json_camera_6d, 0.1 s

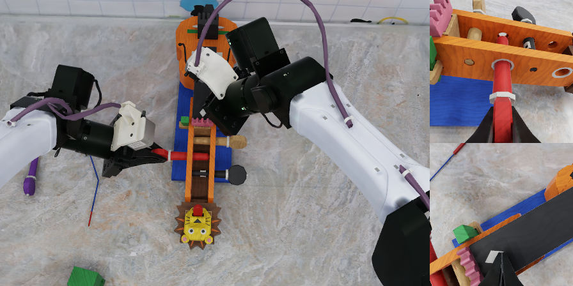R -11 -61 810, -53 9 84, 53 -74 41, 0. L -98 23 823, 86 25 44, -3 89 -46, 11. Camera 841, 2 -47 -88
{"right": {"position": [-0.011, -0.061, 0.810], "rotation": [-0.662, -0.662, -0.350, 0.527, -0.744, 0.411], "gripper": 0.000}, "left": {"position": [-0.098, 0.023, 0.823], "rotation": [0.509, -0.382, -0.772, -0.027, 0.889, -0.458], "gripper": 0.011}}

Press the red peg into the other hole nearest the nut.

{"right": {"position": [0.000, -0.037, 0.825], "rotation": [-0.676, -0.666, -0.314, 0.529, -0.736, 0.422], "gripper": 0.000}, "left": {"position": [-0.086, 0.023, 0.819], "rotation": [0.493, -0.369, -0.788, -0.051, 0.892, -0.449], "gripper": 0.000}}
